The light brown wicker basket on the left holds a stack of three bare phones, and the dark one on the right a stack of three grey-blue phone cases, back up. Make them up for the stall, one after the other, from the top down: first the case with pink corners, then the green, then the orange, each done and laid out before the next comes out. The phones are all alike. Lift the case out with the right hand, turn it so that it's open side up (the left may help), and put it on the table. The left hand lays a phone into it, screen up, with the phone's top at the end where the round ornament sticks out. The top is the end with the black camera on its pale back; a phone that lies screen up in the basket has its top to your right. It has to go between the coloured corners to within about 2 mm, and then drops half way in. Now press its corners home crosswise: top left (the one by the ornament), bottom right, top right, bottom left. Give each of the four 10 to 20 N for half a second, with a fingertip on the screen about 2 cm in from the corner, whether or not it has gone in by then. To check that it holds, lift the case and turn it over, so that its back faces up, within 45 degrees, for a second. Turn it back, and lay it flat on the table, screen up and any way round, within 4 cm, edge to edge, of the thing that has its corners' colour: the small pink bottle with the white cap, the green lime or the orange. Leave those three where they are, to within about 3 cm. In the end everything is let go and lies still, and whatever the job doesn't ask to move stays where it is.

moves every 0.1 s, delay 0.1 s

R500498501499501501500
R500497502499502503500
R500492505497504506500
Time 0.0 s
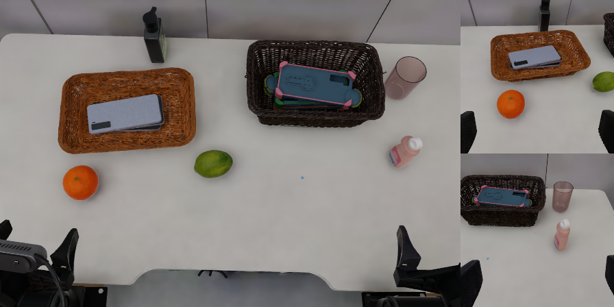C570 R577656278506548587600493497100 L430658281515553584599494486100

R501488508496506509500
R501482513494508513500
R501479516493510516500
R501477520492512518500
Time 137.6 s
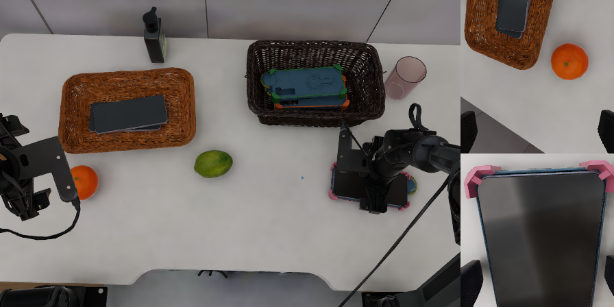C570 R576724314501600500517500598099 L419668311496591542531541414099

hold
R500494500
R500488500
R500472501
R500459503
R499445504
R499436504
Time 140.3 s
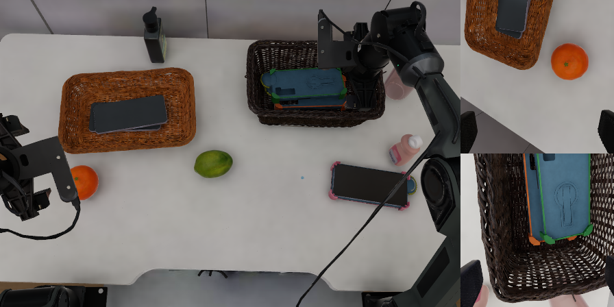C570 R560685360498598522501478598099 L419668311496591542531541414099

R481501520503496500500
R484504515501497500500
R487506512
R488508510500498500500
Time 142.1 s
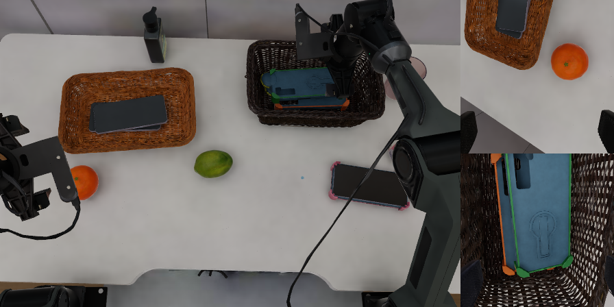C570 R554692368497597522496478597099 L419668311496591542531541414099

R497501501
hold
hold
hold
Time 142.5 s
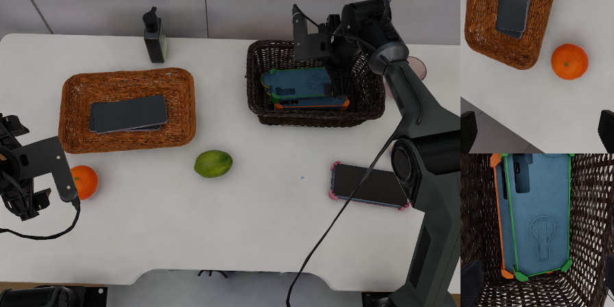C570 R553693368497597522495477597099 L419668311496591542531541414099

hold
R501506502498500500500
R501512505497500499500
R503524508495500499500
R504532509494500499500
R506529507494500499500
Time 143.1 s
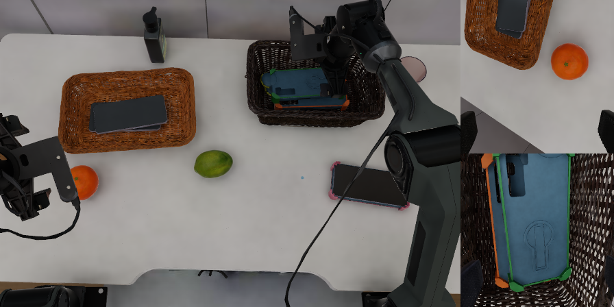C570 R552700371497598520495480598099 L419668311496591542531541414099

R506526505495500499500
R506521504495500499500
R505518504496500499500
R505515503497500499500
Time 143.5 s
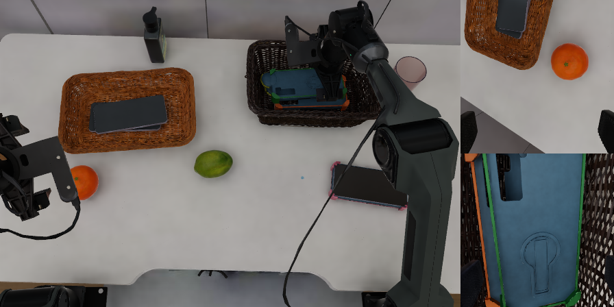C570 R552709373498599515494485599099 L419668311496591542531541414099

R505512502
R505508502498501500500
R504506502
R504505502498501500500
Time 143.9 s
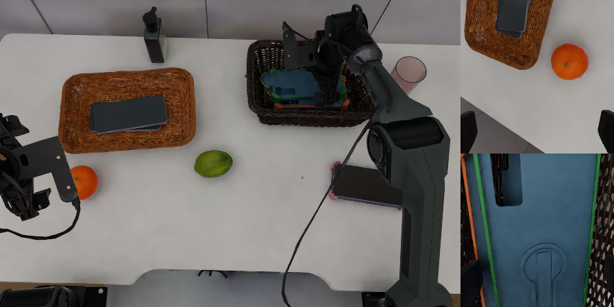C570 R552713373499599512493488599099 L419668311496591542531541414099

R505506503
R505507502
R505506502
R505505501
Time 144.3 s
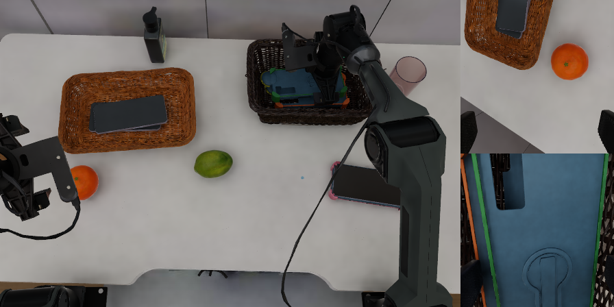C570 R552715373499599511493489599099 L419668311496591542531541414099

R505505501
R505504501
R505504501
R505505501
R505504501
R505504501
R504504500
R503503500
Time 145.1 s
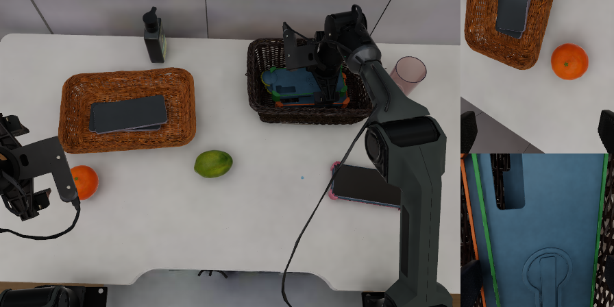C570 R553715374498599512494488599099 L419668311496591542531541414099

R503503499
R503503499
R502503499
R502503499
R502503499
R502503499
R502502499
R502502499
R501502499
R501502499
R501502499
R501502499
R501502499
R501502499
R501502499499500499460
R501502499499500499460
R500501500499500500460
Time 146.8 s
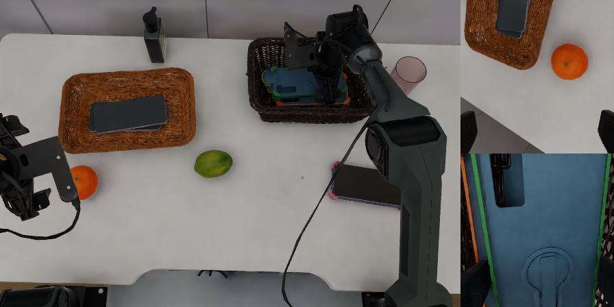C570 R554716374499599511495489599080 L419668311496591542531541414099

R498499499500499500460
R498499499500499500460
R498499499500499500460
R498496499
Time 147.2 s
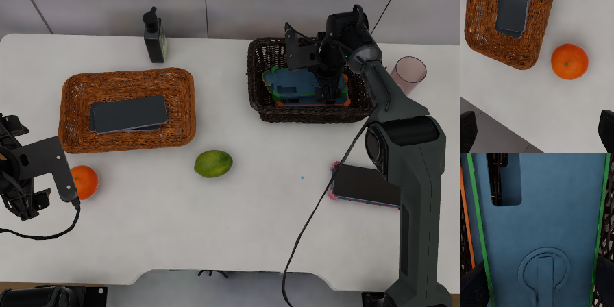C570 R554716374499599511495489599080 L419668311496591542531541414099

R498492499501499500490
R498479500504499501490
R498467500506499501490
R498454501508500502490
R496441503510500503490
R494437505512500504490
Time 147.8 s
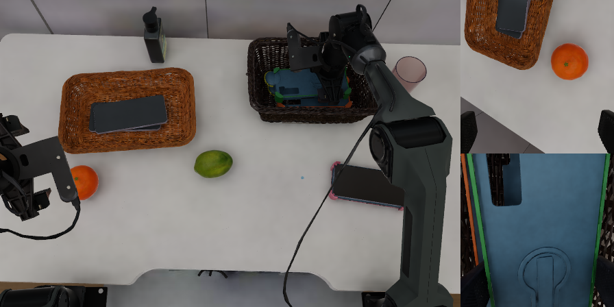C570 R555710373499599513494487599080 L419668311496591542531541414099

R491436502511502506490
R489436498510505508490
R489448498508505508490
R486452493506508512490 L504500501500500498500
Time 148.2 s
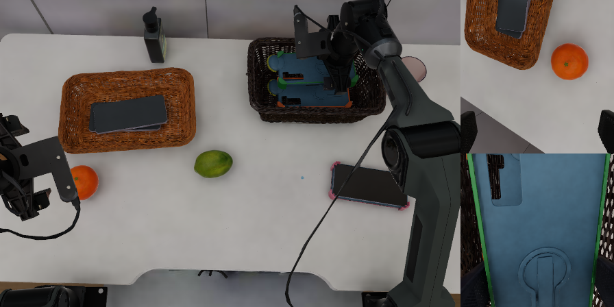C570 R555697373496598521497478598080 L419668311496591542531541414099

R484454488504511516490 L507499501500499496500
R481453485502515519490 L515498503500497492500
R479451486503517521490 L522497504500495487500
R479450485502517521490 L531495505499493482500
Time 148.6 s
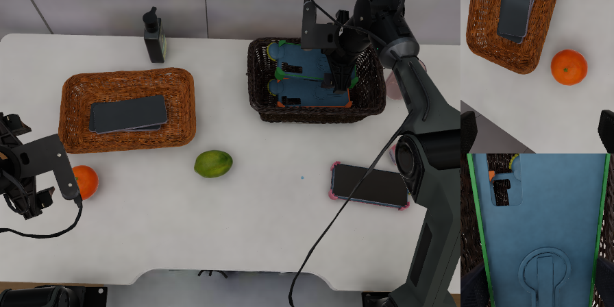C570 R552689369485596522514480597080 L422667311501590543536540416099

R479451484502517522490 L537494505498493479500
R479450485502517522490 L541492505497493477500
R479450485501517522490 L542491504497493477500
R479449485501517522490 L542489503496492476500
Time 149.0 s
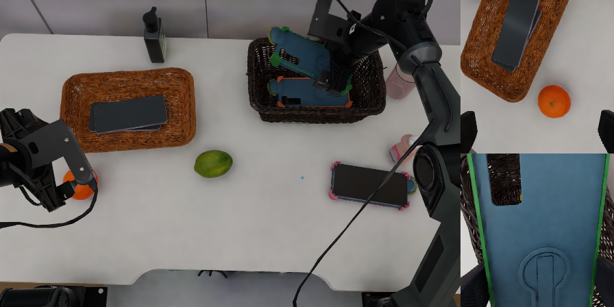C570 R547681364470593524536488593080 L434664313519589542551528418099

R480448484501516522490 L541488503495492476500
R481448483500516522490 L541486502494493476500
R481447483500516522490 L541485501494494476500
R482447483500516522490 L541482500493494477500
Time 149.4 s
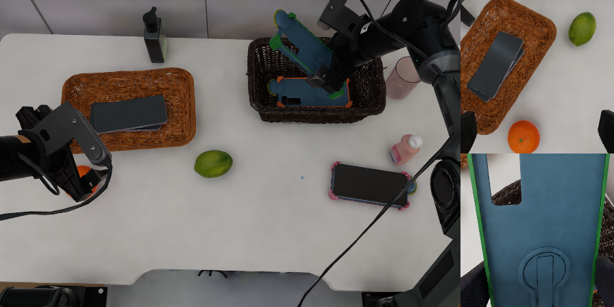C570 R543671359457586527554501584080 L446660314538584539563508422099

R482447483500516523490 L540481500493494477500
R483447483499515523490 L539479499492495477500
R484447482499515523490 L539478498491495477500
R484447482499515523490 L538476498490496477500
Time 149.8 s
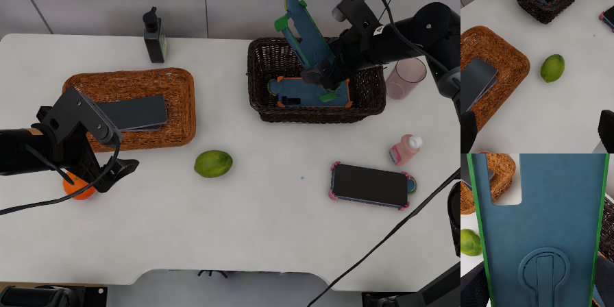C570 R540661354445577531566518573079 L458654314555575536567486427099

R485447481499514523490 L537476497490496477500
R486447481498514523490 L536474496489497477500
R487447481498514523490 L535473495489497477500
R488447480498513523490 L533471495488498477500
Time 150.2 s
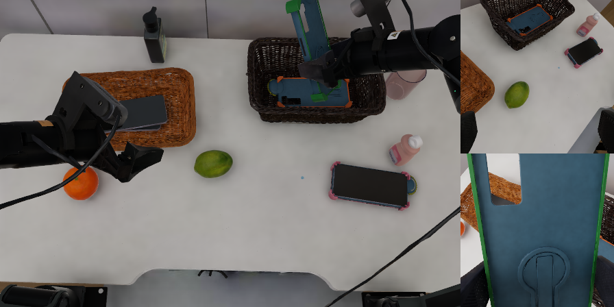C570 R537651349435567537572537559079 L469646314570564532565462434099

R489447480498513523490 L532471495488499477500
R486448477498511523490 L531469494487499478500
R482448474497509523490 L530468494487500478500
R475450470497504522490 L526469493488500480500
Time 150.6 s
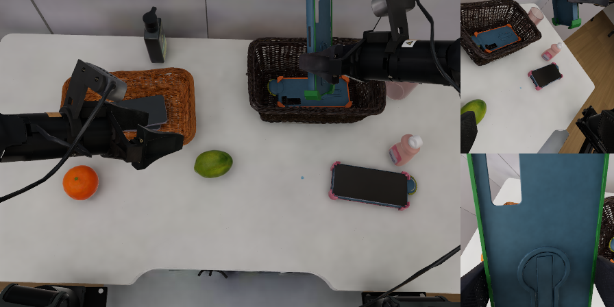C570 R535641344428554543569556545079 L479636313583549526555438443099

R470453467497501521490 L523471493488501481500
R471458469499499518490 L519476494490501485500
R469459466499497517490 L517478494491502486500
R469459463499496516490 L516478494491502487500
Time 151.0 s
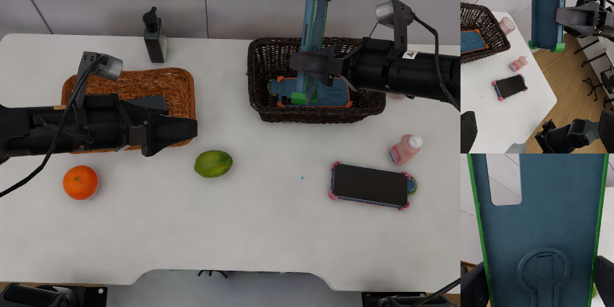C570 R528633337420544542559570539079 L485628311590536522543423452099

R467459460498495517490 L515477494490502486500
R476465469500496513490 L511483495493502490500
R478465468499496513490 L511483495493502490500
R477464464498496514490 L512481494492503489500
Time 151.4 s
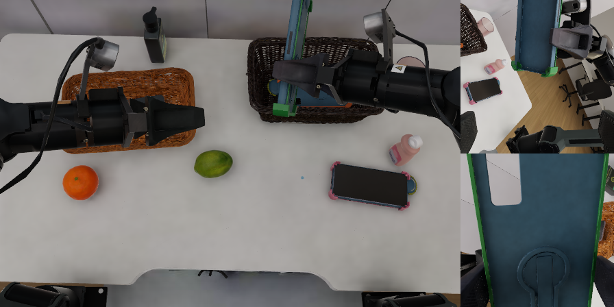C570 R520628330414536537549579537079 L488622311594527519533415459099

R474461458497494516490 L513477494491503487500
R475460454496493517490 L512475494490503486500
R477460452495493518490 L512473493490504486500
R480461454495494517490 L511475493490504487500
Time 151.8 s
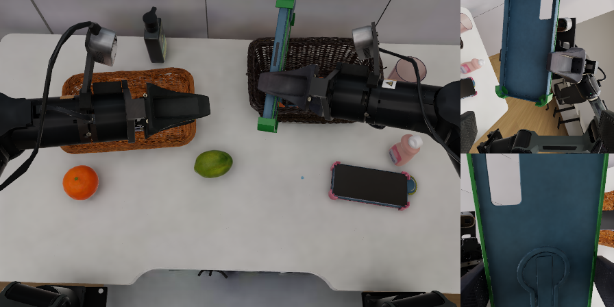C570 R513622319408526531536588532079 L492615310597516516520407469099

R483461453494493517490 L510477493491504488500
R485462454494493516490 L509480494492504489500
R488464456495493515490 L507483495493504490500
R492469465497495512490 L505487495495503493500
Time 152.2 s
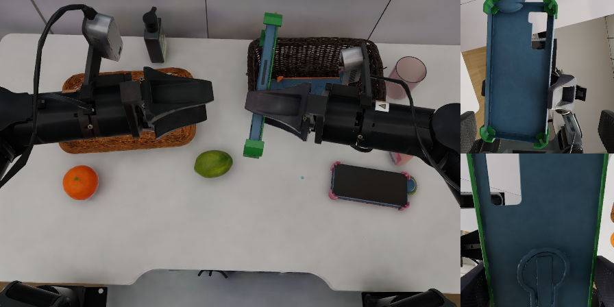C570 R507616309404516524522594525079 L494609309599506513508403478099

R495472469498495511490 L504491495497502495500
R496473471498495510490 L504493495498502497500
R496474471499495510490 L503494496499502497500
R497474473499496509490 L503494497499502497500
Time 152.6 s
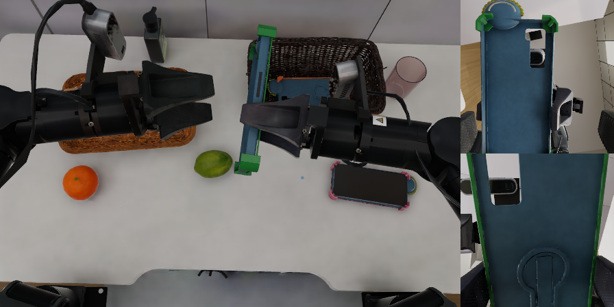C570 R505614304403511520515597520079 L495607308599502512505402481099

R498475475500496508490 L502495497499502498500
R499476477500497508490 L502496497
R500477477501497508490 L502497497
R500477477501496508490 L502498497
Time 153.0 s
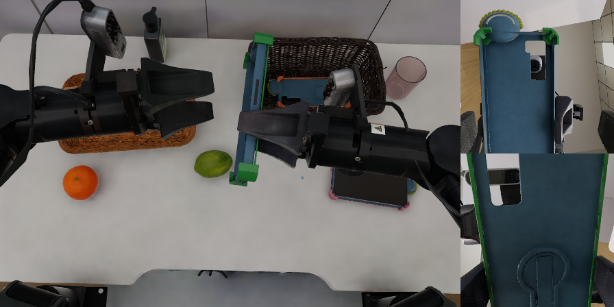C570 R504612301402508518511598517079 L495606308599501512503402482099

R500476477501496508490 L502498497
R501477480501497507490 L502499497
R501478482502497506490 L502499497
R502480484502498505490 L501499498
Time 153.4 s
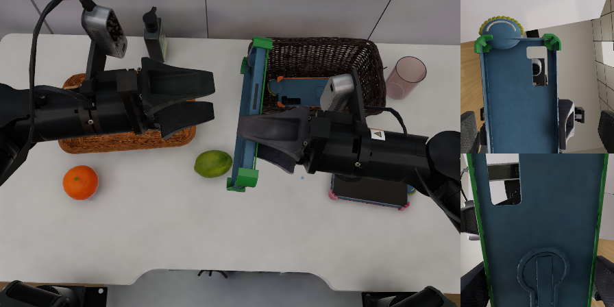C570 R504611299402506518508598515079 L495606308599501510503402482099

R502480484503498505490
R502480484503498505490
R502481485503497505490
R501484488503498504490
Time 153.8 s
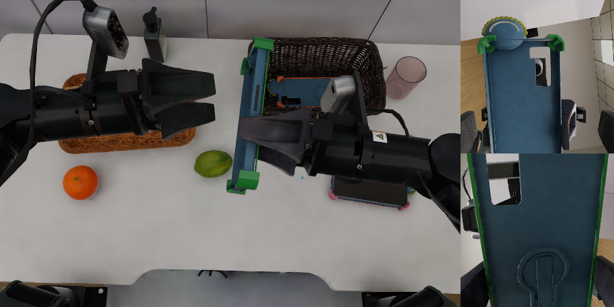C570 R504609297402504517506598516079 L496605308600501510503402482099

R500489492502498503490
R500493494
R500495497
R500497498
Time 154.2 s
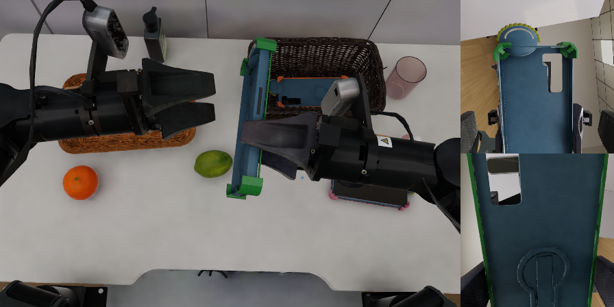C570 R504607296401501516504598517079 L496605308600501510503402482099

R500498499
hold
hold
hold
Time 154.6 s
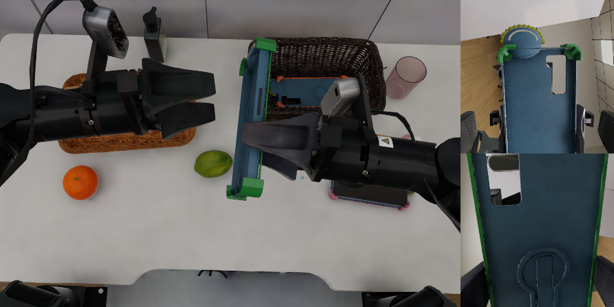C570 R504606295401501516504598518079 L496605308600501510502402482099

hold
hold
L508500500500499502500
L516501500500498506500
L520501502500496507500
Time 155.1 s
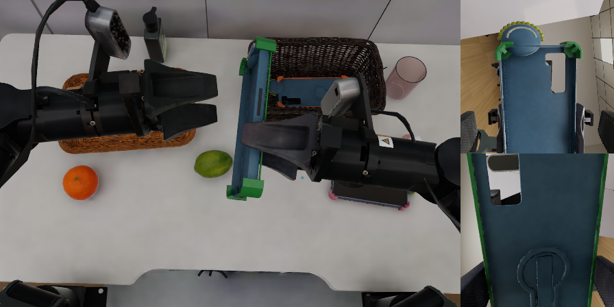C570 R504606295401501516504598518079 L498604306600502508503402481099

L519502506500495508500
L516502507500495506500
L513502507500495505500
L511502506500495504500
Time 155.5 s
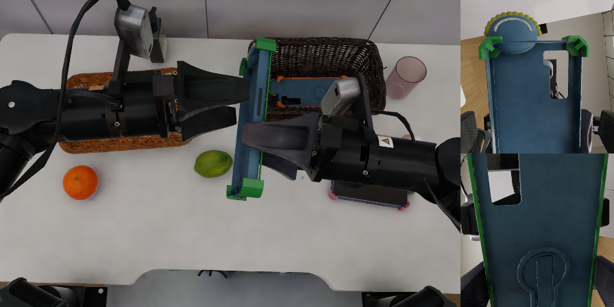C570 R504606295401501516504598518079 L504604305599508510510402480099

L509502506500496504500
L506502506500496503500
L506502506500497503500
L506502507500497502500
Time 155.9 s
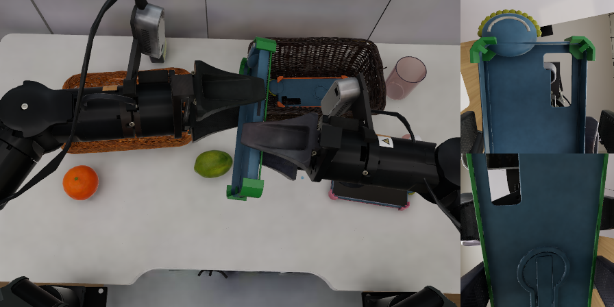C570 R504606295401501516504598518079 L507604306599511511513403481099

L507502507500497501500
L504502506500497501500
L501501506500497501500
L499501505
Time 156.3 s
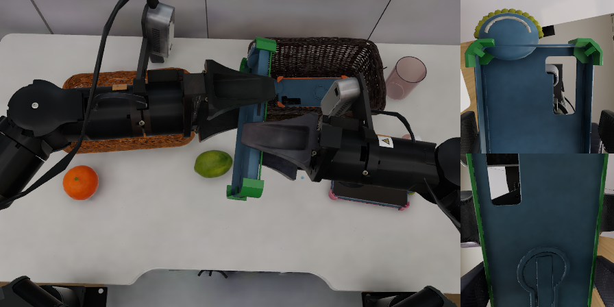C570 R504606295401501516504598518079 L509605306599512512514403481099

L499501505
L499501505501497501460
L499501505501497501460
L499501504501498501460
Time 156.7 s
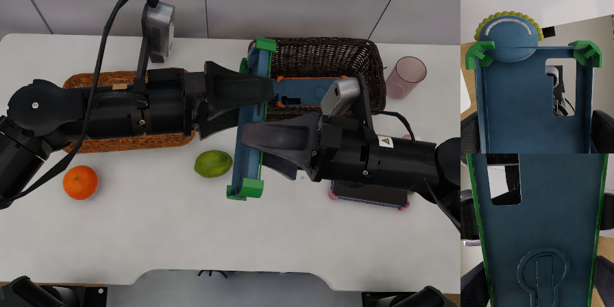C570 R504606295401500516503598519079 L509605307598512512514403481080

L499500503500498500460
L499500502500499500460
L499500502500499500460
L499500502
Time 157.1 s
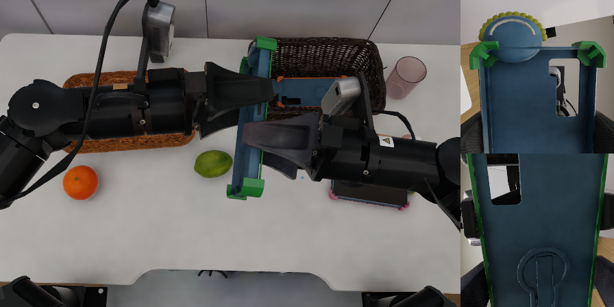C570 R504606295401500516503598518079 L509605307598512513515403481080

L499500502
L499500502
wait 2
R500501500500500500521
R500501500500500500521
R500501500500500500516
L501500497
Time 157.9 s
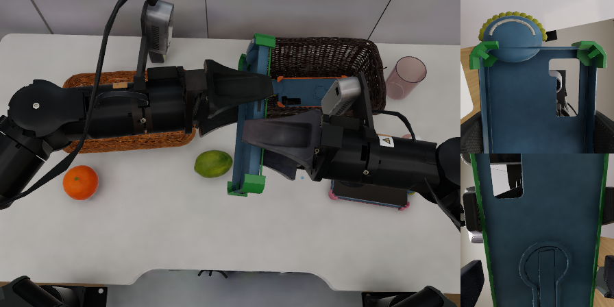C570 R504606295401500516503598519098 L509605308598513515515403481080

L501500496
L501500496
L501500496
R505501500 L501500497
R510502500499501499500 L501500498
R518507505499503497500 L497501497
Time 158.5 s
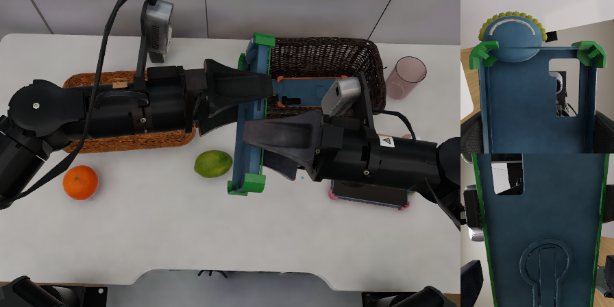C570 R505606295401500515503598519098 L509605308598513515515403481080

R525511510499505495500 L493502497501501501490
R527519517498508491500 L490508499503501503490
R527524521498509489500 L490513500505501505490
R522523520498509490500 L491514499506501506490
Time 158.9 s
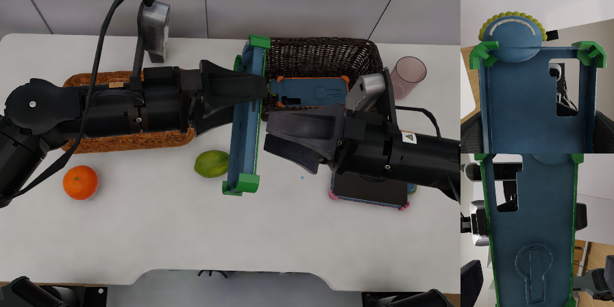C570 R513610301403507523512598517098 L507607308598514514517403480080

R521523521497509489500 L494522500508501509490
R522525524497510488500 L496528502510502511490
R522525525497511489500 L498530503511503512490
R525525526496511488500 L499534504511503513490
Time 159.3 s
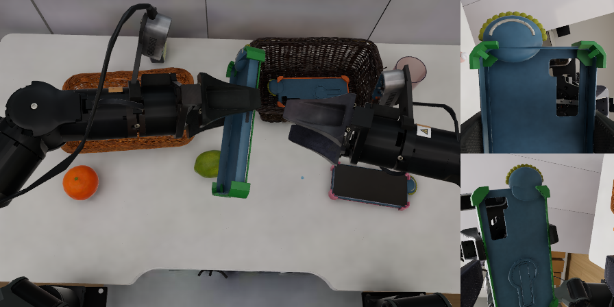C570 R521618307408519533525596513098 L506614309597522514525408471080

R527526528496512488500 L501538505511504514490
R528526528495512489500 L502539505510504513490
R530525526496512488500 L502539504510505513490
R532524526496513488500 L502539503511506514490
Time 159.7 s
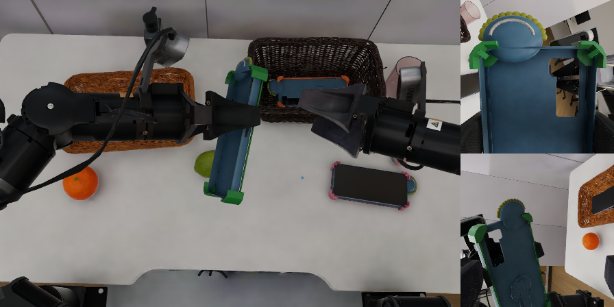C570 R529626314415532542537593505098 L506626310593533512535416460080

R532523524496512488500 L501537503511505513490
R532525522495511487500 L500538502511506514490
R534527521494511486500 L499540503512506514490
R530525518495510487500 L499535503511506512490
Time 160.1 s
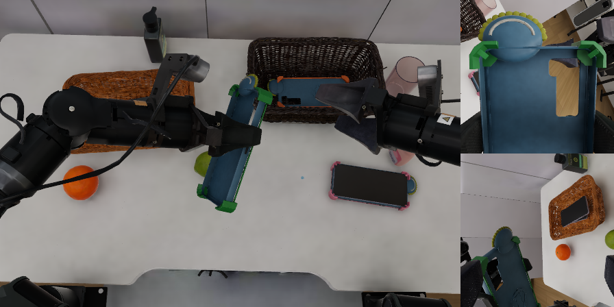C570 R539634319425545548549587495098 L506638310589545509543426448080

R531527515495509486500 L498536502511507513490
R533529514494508484500 L497538501512508513490
R529525513495507486500 L497533501510507512490
R531525512495507485500 L496534500510508512490
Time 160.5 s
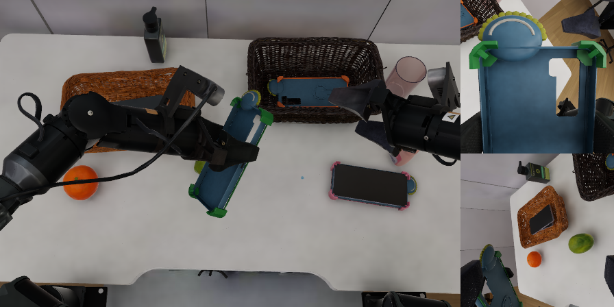C570 R547644322436560548562578486098 L505649310583555507546438436080

R534527511495507483500 L496535500511509513490
R531523510496507485500 L496531500510508511490
R534523510495507484500 L495532499510510511490
R538523510495507483500 L494534498511511512490
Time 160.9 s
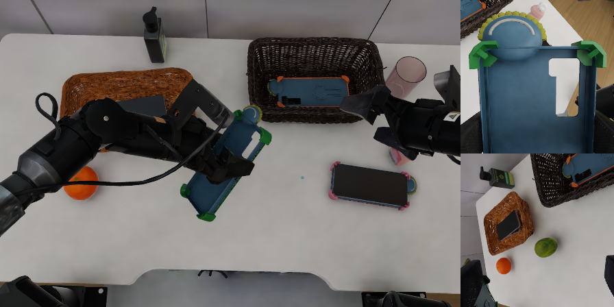C570 R555652323448572545572566479098 L504658309577563504545450426080

R534519509496507485500 L495530498510510510490
R537519508496507484500 L494531497510510511490
R540519508496507483500 L492532497510512511490
R537516508497506485500 L493527497509510510490
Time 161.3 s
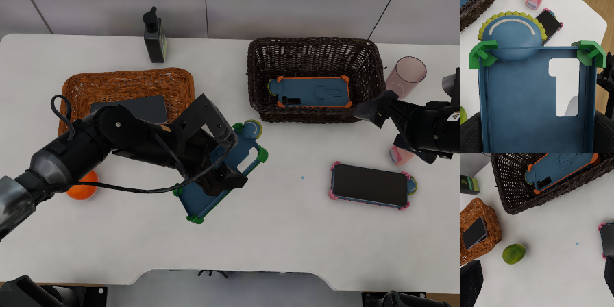C570 R565659323463583541581551471098 L502668308570571502540462416080

R540515507497506484500 L492529497509511510490
R543514506497506482500 L491530496509513511490
R539511506497506484500 L492527496508512510490
R542511506497506483500 L491527495508513510490
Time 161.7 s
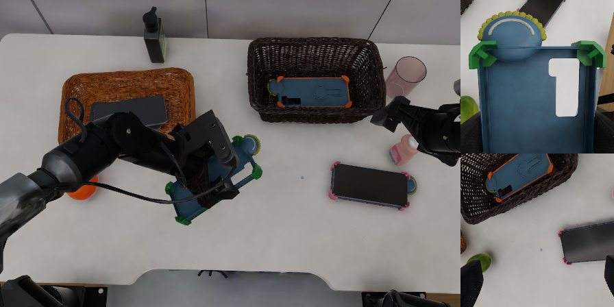C570 R576665322479591537587535466098 L499677306563578498531473409080

R545510505497506482500 L490529495509514510490
R540508506498506484500 L491525496508512508490
R540506505499505484500 L489527495508514509490
R541505505499505484500 L488530493509517511490
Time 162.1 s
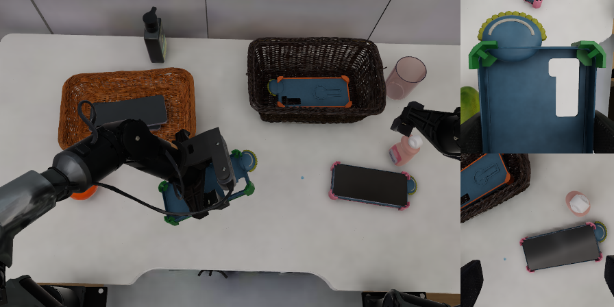C570 R587669322494595532590518461098 L496684304556583496520482404080

R535503505499504486500 L485533491509520512490
R529501506500504489500 L484534490509521512490
R519498506501503493500 L483533490509522511490
R512497507502503496500 L483532491509522511490
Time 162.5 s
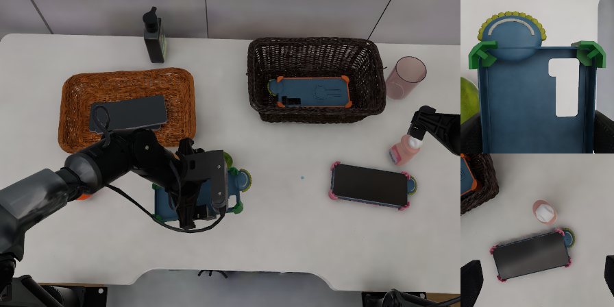C570 R595671321506596528591506459098 L492694300544589492499491400080

R508497507503502497500 L482530491508522511490
R507497507503502498500 L482529490508523510490
R507497507503502498500 L481528490507524510490
R506497507503502498500 L481527490507524509490
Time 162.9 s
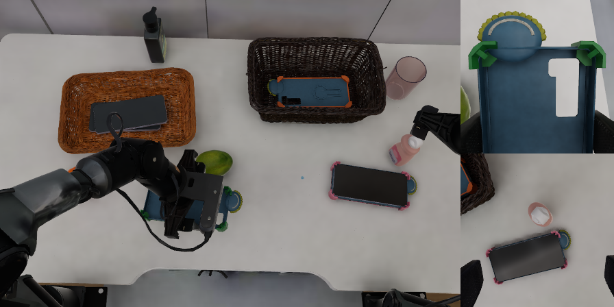C570 R595671321507596528591506459098 L486703297533594489475497403080

R505497505502502498500 L481526490506524509490
R504498504 L481526490505524509490
R502499502 L484529491504521507490
L487530493503517506490
